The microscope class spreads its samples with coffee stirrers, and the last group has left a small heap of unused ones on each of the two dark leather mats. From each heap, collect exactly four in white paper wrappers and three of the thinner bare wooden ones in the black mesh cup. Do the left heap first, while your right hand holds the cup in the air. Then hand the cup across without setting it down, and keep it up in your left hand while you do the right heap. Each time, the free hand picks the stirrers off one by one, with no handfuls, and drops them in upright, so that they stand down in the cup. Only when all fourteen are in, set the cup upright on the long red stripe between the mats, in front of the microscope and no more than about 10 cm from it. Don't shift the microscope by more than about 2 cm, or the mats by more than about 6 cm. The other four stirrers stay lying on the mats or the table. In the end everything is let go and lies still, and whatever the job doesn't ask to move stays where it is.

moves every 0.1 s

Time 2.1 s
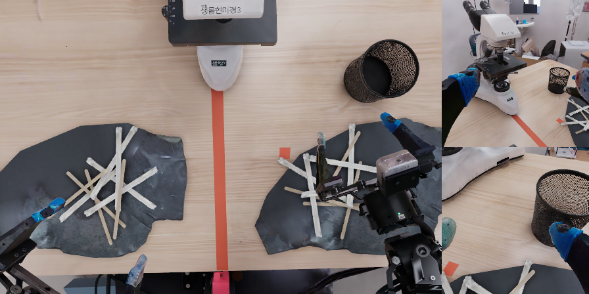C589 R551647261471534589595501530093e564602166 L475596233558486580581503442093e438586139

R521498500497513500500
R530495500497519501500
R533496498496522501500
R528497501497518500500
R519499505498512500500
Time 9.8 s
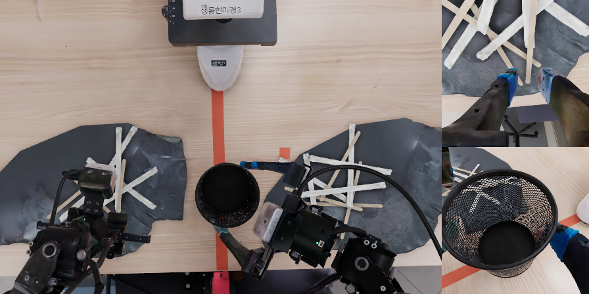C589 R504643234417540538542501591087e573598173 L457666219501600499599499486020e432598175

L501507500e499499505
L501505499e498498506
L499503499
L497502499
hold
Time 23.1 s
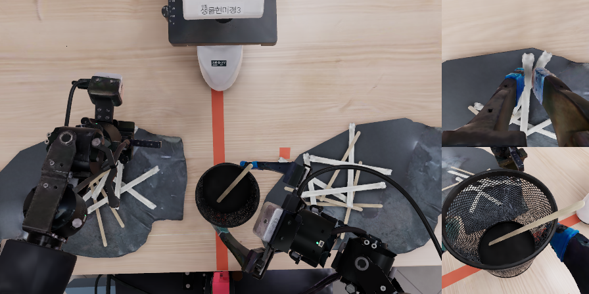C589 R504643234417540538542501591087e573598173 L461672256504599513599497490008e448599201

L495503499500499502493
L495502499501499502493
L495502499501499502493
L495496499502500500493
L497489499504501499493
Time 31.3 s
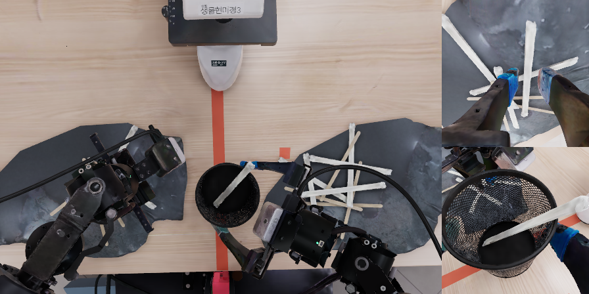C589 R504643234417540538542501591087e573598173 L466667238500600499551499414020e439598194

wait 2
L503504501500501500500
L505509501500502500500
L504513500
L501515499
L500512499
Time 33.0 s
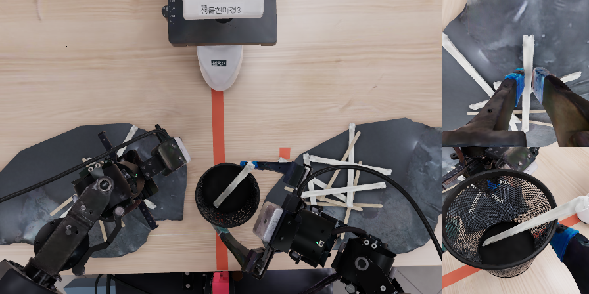C589 R504643234417540538542501591087e573598173 L468669239504600502549500413008e439598195

L501474498506497490493
L502473498507497490493
L502476498507497491493
L502487497503499494493
L499496498
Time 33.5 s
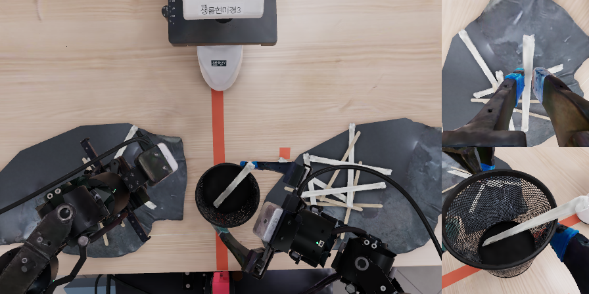C589 R504643234417540538542501591087e573598173 L470659239517598512552501415008e432595189

hold
hold
hold
hold
hold
hold
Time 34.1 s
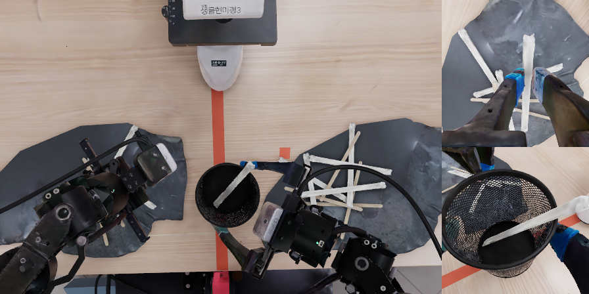C589 R504643234417540538542501591087e573598173 L470659239517598512552501415008e431594189

hold
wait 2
L502487500503498496507
L503474500506497492500
L507458502510496487500
L511450502512496485500
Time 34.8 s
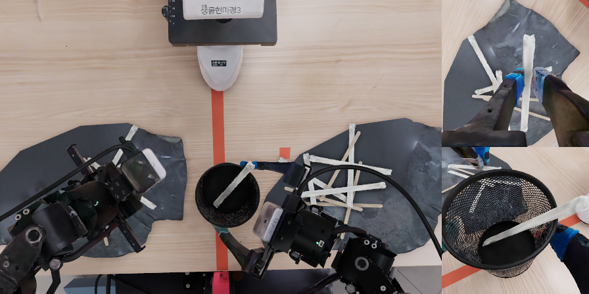C589 R504643234417540538542501591087e573598173 L472648239530593521556501417008e426591184

L517446502512496484500
L521447502511496484500
L526449503511496484500
L528450503510496484500
L532453503510496482500
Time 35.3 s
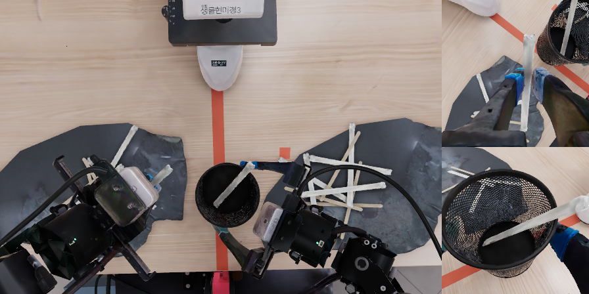C589 R504643234417540538542501591087e573598173 L484623241551576541563499422008e422587179

L533454503511496482500
L536460501511496480500
L540462500511496478500e518522493
L538474497512495478500e521524484
L537480495513495477500
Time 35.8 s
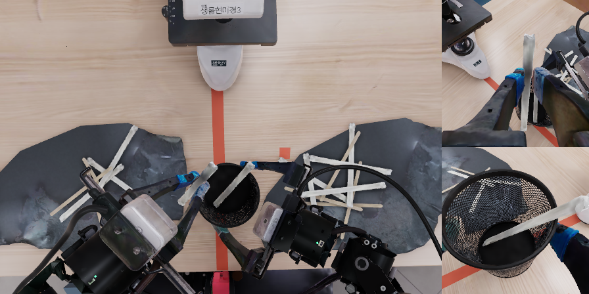C589 R504643234417540538542501591087e573598173 L501604244567542560568495427008e428594175

L528504487512495479500
L521521483512496480500
L510540481505497488500
L504544483502498493500
L501535488501498497500
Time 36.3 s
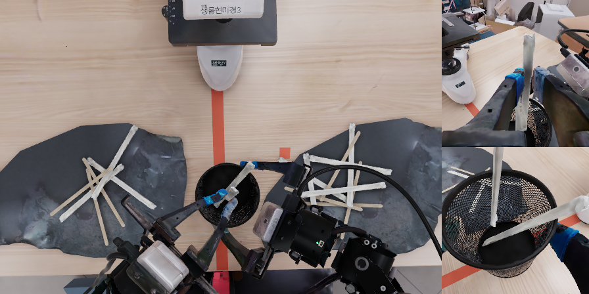C589 R504643234417540538542501591087e573598173 L508614239570513570571491431008e434598162

L500529491500499499500
L501516495500500499514
L501511497499500500512
L502504498500501500508
L503502498
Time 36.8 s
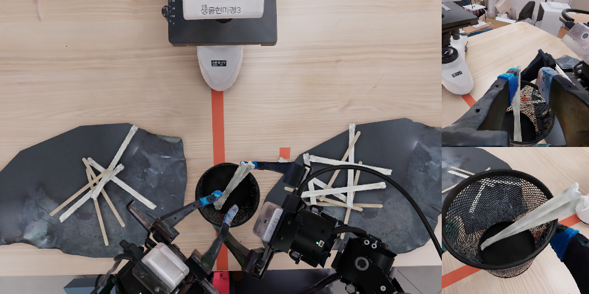C589 R504643234417540538542501591087e573598173 L507620237570512571572491431020e435598161

L502501499
L502501499
L502501500
L502501500
hold
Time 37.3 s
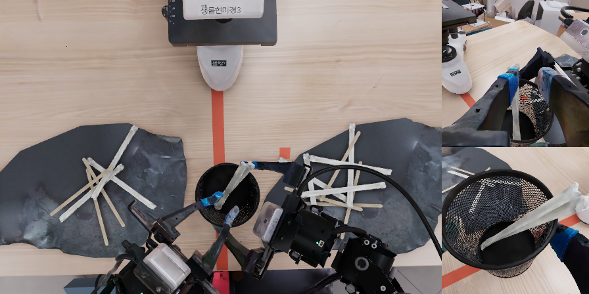C589 R504643234417540538542501591087e573598173 L508621236570513570571491431020e435598161

hold
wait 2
L497500499495501506495
L493500499491502512495
L478504503486503520500
L466512507482504526500
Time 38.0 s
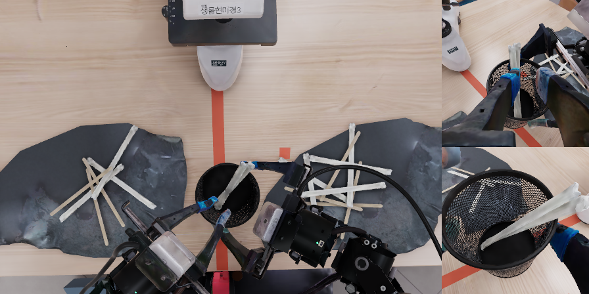C589 R504643234417540538542501591087e573598173 L503625235568540562570491429016e431596163

L457519510483504528500
L454522512484505527500
L451528513483505527500
L449531515484504527500
L449533515484503527500
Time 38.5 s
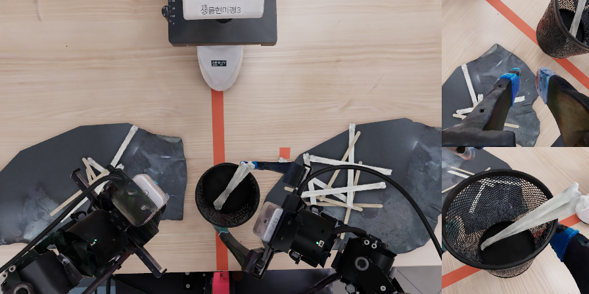C589 R504643234417540538542501591087e573598173 L480640237543583535565498424016e425592176

L451535512482504526500
L453536513483503525500
L454537513483503524500
L461537510485503520500
L468535509488502516500
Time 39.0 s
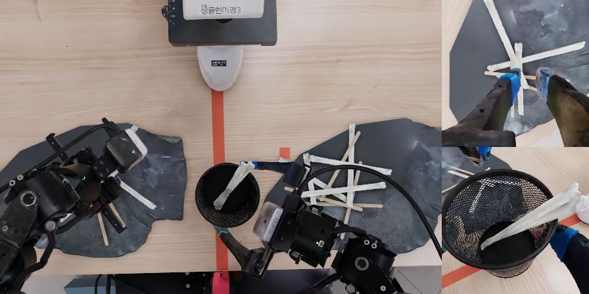C589 R504643234417540538542501591087e573598173 L458659241508600505560500420016e430593190

L481530505492501510500
L490525503495500506500
L497514502
L499504501
L499499502
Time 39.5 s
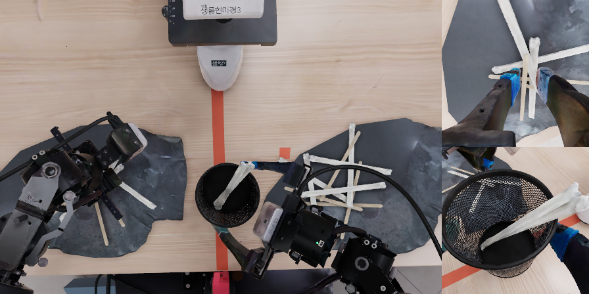C589 R504643234417540538542501591087e573598173 L453667241500600498560499420016e435595195

L499499502
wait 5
L500503500
L500506500501501500500
L500508499
L501506497
